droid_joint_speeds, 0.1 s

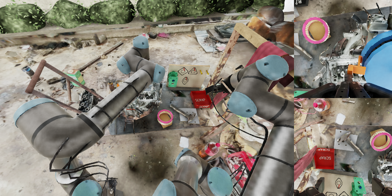R joints 45 -127 111 -96 -70 -42, 376 -361 418, 48 1 -88, -2 100 0, 88. L joints 50 -74 75 -99 -88 -33, 582 -7 323, 13 -6 -99, 14 99 -4, 0. Camera -43 26 924, 63 -4 -77, -8 -100 -2

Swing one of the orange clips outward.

[0.00, 0.00, 0.00, 0.00, 0.00, 0.00, 0.00, -0.02, 0.00, 0.04, -0.03, 0.00, -0.02, 1.00]
